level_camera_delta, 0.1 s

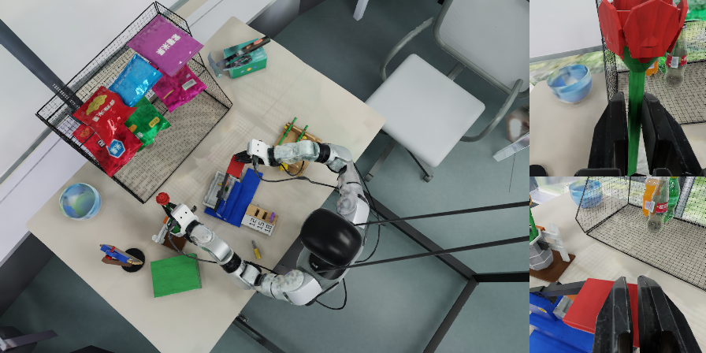R -84 1115 392, -94 33 4, 4 1 100, 7. L -302 1106 236, -78 13 61, 63 14 77, 9. Camera 1331, 0 96 28, 100 0 0

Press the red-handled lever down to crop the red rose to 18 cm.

R500500500 L500511499499500499491
